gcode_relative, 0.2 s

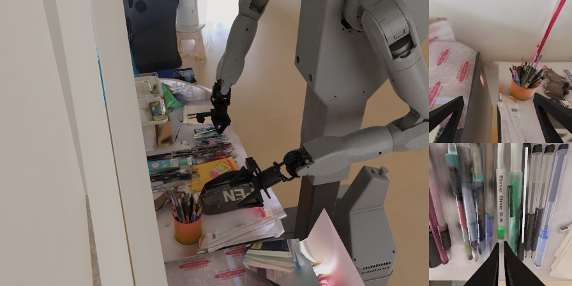R 350 -323 14, 3 0 -100, 2 -100 0, 6. L 453 298 256, 90 0 -43, 0 -100 0, 89. Base. Head -25 62. Camera 814 1452 1469, -19 -75 -64, -97 24 0

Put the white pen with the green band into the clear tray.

T1 G91 G1 X0.0 Y0.0 Z0.0 A0.0 B0.0 C0.0 S1.9
T2 G91 G1 X0.0 Y0.0 Z0.0 A0.0 B0.0 C0.0 S88.9
